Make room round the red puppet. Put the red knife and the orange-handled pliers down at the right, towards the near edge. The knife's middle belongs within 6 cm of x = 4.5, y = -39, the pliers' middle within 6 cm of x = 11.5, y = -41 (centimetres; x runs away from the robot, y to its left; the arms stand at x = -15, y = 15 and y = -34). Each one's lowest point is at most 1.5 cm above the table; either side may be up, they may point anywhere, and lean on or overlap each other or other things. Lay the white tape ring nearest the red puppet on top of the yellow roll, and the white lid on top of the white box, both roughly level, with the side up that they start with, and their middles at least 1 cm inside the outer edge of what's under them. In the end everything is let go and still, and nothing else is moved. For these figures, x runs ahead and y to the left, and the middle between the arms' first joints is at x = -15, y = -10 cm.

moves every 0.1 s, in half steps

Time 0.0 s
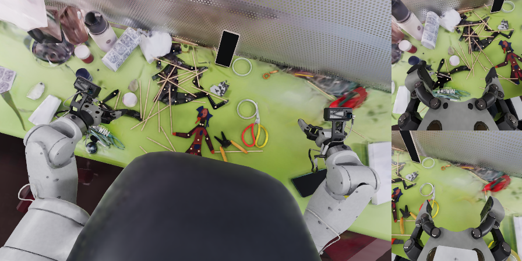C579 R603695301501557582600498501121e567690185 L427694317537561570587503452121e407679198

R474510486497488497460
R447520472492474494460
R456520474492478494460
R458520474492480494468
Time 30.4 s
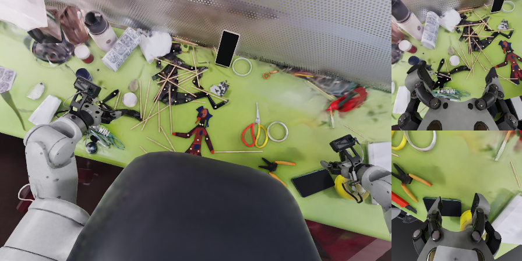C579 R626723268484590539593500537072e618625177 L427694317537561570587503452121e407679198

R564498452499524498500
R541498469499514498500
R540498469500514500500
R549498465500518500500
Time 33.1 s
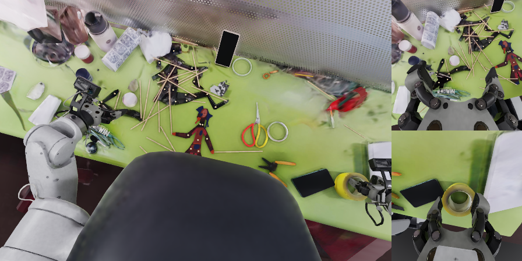C579 R652722248502591541600500496078e616620168 L427694317537561570587503452121e407679198

R449466544502524499539
R433486546502522501527
R456490530502514501508
R456500530501514502500
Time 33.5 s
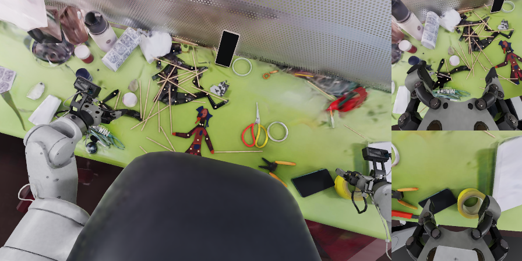C579 R643719255508591541598500481110e615620167 L427694317537561570587503452121e407679198

R452508537500522500500
R430510549502520501500
R447508534501512502500
R451508533501512502500
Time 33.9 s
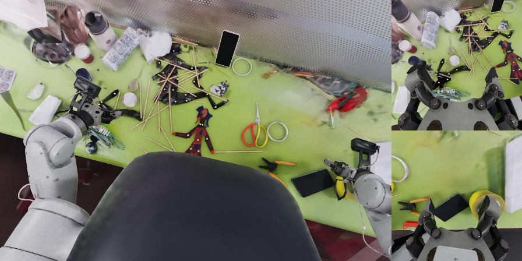C579 R634721262513591540595500469110e616622170 L427694317537561570587503452121e407679198

R448510540500520500500
R430512549501522502500
R447508536501514502500
R449510536502512501500
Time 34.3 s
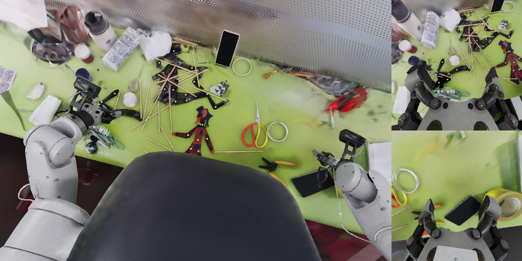C579 R624723269519591537590500456110e618625177 L427694317537561570587503452121e407679198

R448512538502520499500
R430514547501520502500
R447510534499512502500
R449510536501514502500
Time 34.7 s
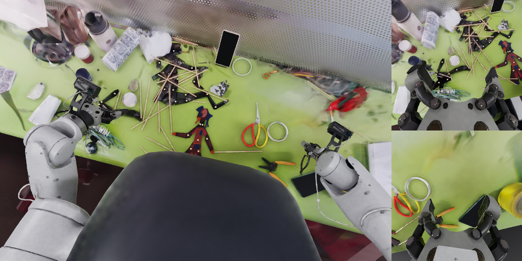C579 R615725275524591534583500444110e619630187 L427694317537561570587503452121e407679198

R446512539500522500500
R432514547501520502500
R449510534501512502500e496470590
R462500539501516496500e490454606
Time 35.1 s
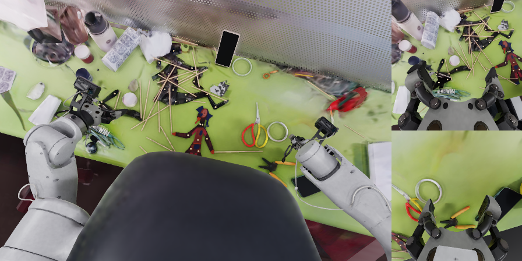C579 R604729281528592529571501430110e618631204 L427694317537561570587503452121e407679198

R458498552503520495500
R444502554501518496500
R454506537499512498500e474498575
R462506530499510498500
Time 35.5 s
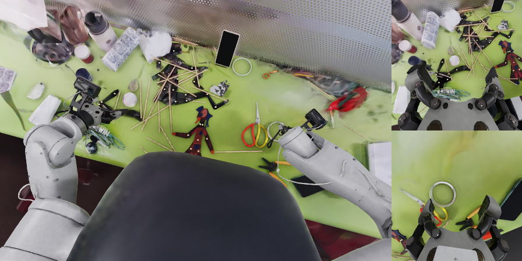C579 R595730289533591525562500421110e614629221 L427694317537561570587503452121e407679198

R470506526502512499500
R465506526500510500500
R472508518500508500500e477490545
R477504516500506500500e477478545
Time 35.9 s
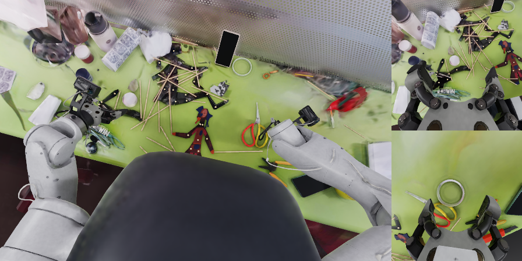C579 R590732293534591523555500417110e610630228 L427694317537561570587503452121e407679198

R488498516499504498500
R488498516
R487502512500504500500
R486502510500506500500e479478532
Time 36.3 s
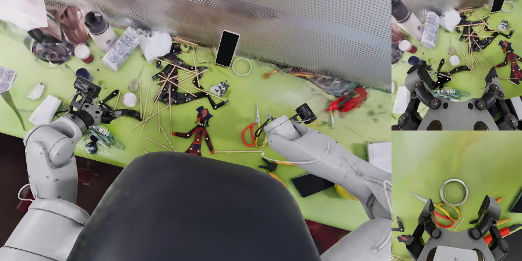C579 R588732295536591521553499415110e607629233 L427694317537561570587503452121e407679198

R486502510e477470537
R495496512501500498500
R498496507
Re496490507
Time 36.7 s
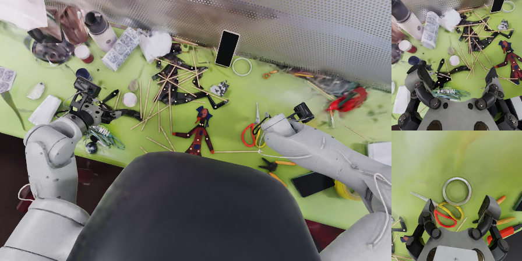C579 R586732296536591521551500414110e604625238 L427694317537561570587503452121e407679198

Re496492507
hold
hold
hold
R506526507
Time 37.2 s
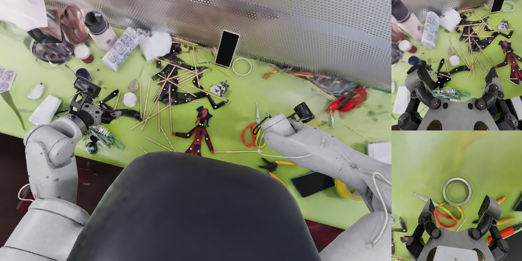C579 R586732296537591521551500414110e604624238 L427694317537561570587503452121e407679198

R513552511
R518558508
R516550506e477514524
R512534505e479502522
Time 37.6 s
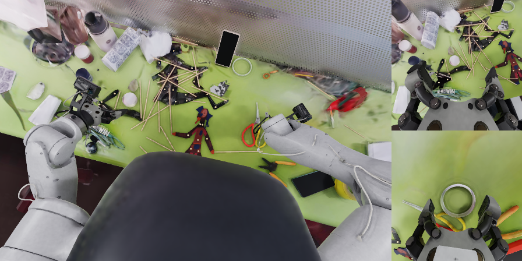C579 R588742299536591522551501414110e601628242 L427694317537561570587503452121e407679198

R509520504
R505508505
R502506501
R499504498500500500481
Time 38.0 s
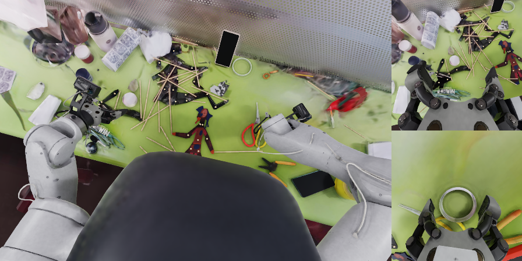C579 R590744299536591521551500414110e599629243 L427694317537561570587503452121e407679198

R499504498500500500481e490490511
R500502500500500500479e489486513
R501500502500500500490
R500500500500500500480
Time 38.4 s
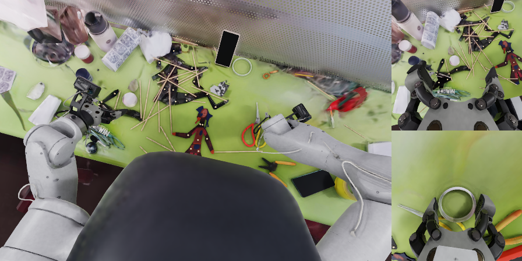C579 R590745299536591521551500414092e598627245 L427694317537561570587503452121e407679198

R500502500500500500480
R500482500500500500480
R500462500
R516422490e525436477
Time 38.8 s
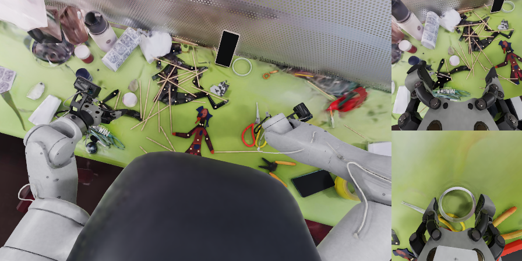C579 R590740298536591521551499414092e599624244 L427694317537561570587503452121e407679198

R530396480e538416457
R528426489
R512472499
R503498497
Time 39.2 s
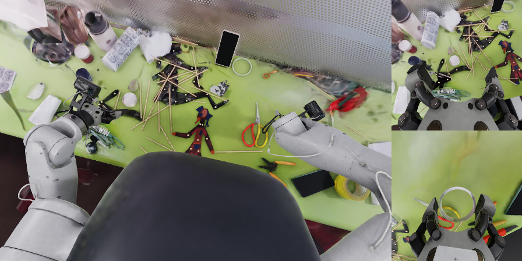C579 R593729297536591522551500414092e603614239 L427694317537561570587503452121e407679198

hold
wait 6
R522498482
R546496461
R554496455
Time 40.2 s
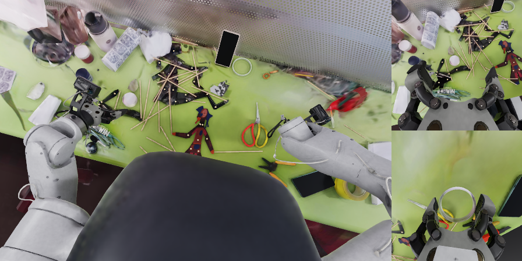C579 R599728292537591521552500414092e607613234 L427694317537561570587503452121e407679198

R552494455
R554492455e524476457
R557494450e521474453
R541494467
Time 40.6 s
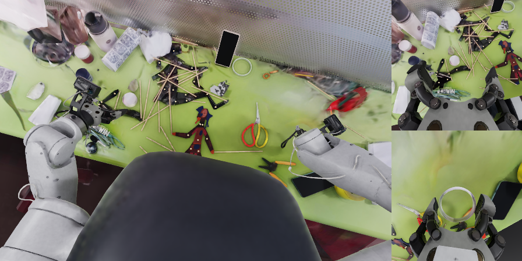C579 R609727283537591521551499414092e612609225 L427694317537561570587503452121e407679198

R539494467
R546492463
R558494452
R539496467
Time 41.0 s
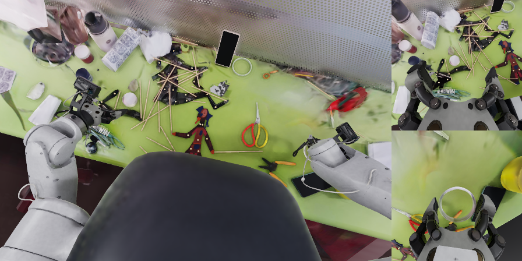C579 R618726275537591521551499414092e615607216 L427694317537561570587503452121e407679198

R539496467
R546494463e508482461
R558494452e508482452
R540492469
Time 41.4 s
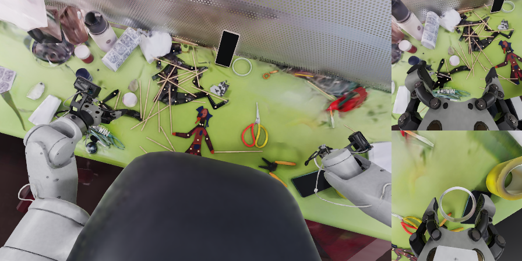C579 R626725269536591521552499414092e617605209 L427694317537561570587503452121e407679198

R540494469
R546492463
R558494452
R540494471
